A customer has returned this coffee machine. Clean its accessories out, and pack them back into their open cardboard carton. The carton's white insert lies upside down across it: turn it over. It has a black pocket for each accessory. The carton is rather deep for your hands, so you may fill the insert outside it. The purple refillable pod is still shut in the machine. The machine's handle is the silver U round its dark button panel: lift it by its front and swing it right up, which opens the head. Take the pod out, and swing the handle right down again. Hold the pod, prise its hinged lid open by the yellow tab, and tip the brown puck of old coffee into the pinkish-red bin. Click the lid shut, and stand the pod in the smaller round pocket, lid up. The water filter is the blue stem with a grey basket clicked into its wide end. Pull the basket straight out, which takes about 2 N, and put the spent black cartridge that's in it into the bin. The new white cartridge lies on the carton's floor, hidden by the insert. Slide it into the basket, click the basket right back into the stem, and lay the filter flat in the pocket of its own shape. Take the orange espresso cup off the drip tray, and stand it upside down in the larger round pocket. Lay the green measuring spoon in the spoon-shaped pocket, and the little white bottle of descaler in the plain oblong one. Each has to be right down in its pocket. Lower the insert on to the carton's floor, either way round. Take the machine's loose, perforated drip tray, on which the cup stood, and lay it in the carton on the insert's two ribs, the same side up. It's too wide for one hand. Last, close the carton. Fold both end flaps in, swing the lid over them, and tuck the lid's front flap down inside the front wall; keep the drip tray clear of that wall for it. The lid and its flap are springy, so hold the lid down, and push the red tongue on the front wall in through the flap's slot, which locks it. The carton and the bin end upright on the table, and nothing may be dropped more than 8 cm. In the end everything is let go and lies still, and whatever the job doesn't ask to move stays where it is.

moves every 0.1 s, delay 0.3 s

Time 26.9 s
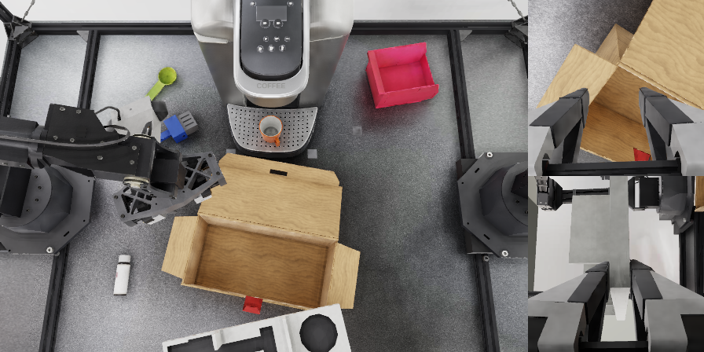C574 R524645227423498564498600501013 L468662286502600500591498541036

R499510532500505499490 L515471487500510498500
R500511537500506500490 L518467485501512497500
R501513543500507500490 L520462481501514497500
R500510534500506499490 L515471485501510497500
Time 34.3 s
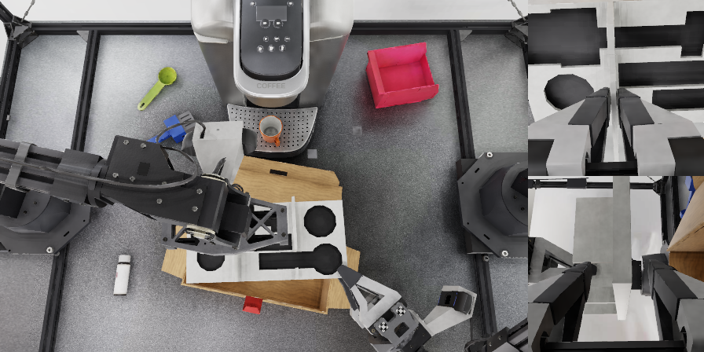C574 R529656261435499576499600500046 L488649271502600499600498503004

R514504532486498502507 L496509502501512501496
R512505536484499503500 L494510503502514501496
R512506538482500504500 L493510503502517501496
R509504529486501503500 L494507502501513501496
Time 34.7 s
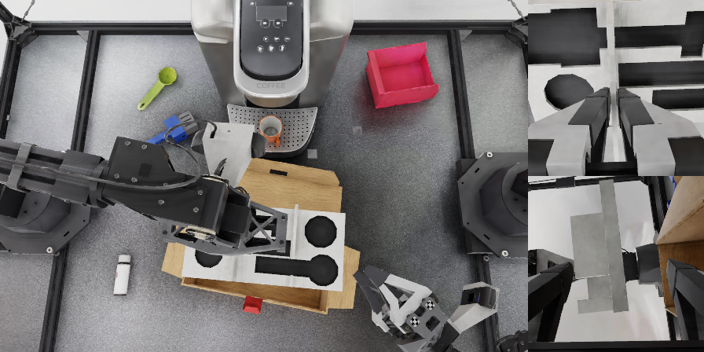C574 R536658265432508573497599486067 L488651271501600499599499489004

R510505528486502503500 L494506502501514500496
R511506531483503504500 L493508502501517500496
R512507535480505506500 L492508502501520500496
R512507535480506506500 L491508503502521500496
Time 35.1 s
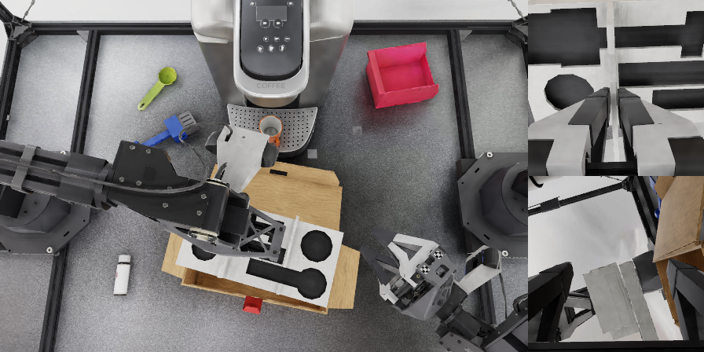C574 R540660276431519570492594467067 L486655272499600501596501471004

R511508533481507506500 L492507502502521500496
R511508531481508507500 L492507502501521500496
R511508530482509507500 L493510501501518499496
R510507529482510507500 L493513500501514499496
